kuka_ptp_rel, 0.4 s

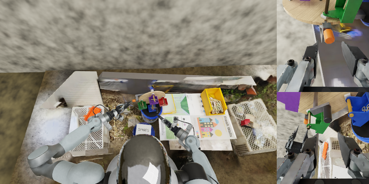R joints 90 -55 -150 113 93 -28 -13, 393 -129 178, 69 69 -21, 6 -34 -94, 29. L joints 29 -27 39 -99 40 -12 -21, 488 88 203, 59 -79 -14, -8 12 -99, 35. Camera 59 8 1267, 44 1 -90, -1 -100 -2

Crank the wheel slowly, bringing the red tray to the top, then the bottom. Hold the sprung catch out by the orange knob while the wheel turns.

R: PTP_REL {A1 3.39, A2 -0.33, A3 -1.06, A4 -1.35, A5 0.78, A6 -0.81, A7 1.64}
R: GRIP(30.0)
L: PTP_REL {A1 -0.87, A2 -2.59, A3 -0.03, A4 1.22, A5 0.12, A6 0.42, A7 1.46}
L: GRIP(36.3)
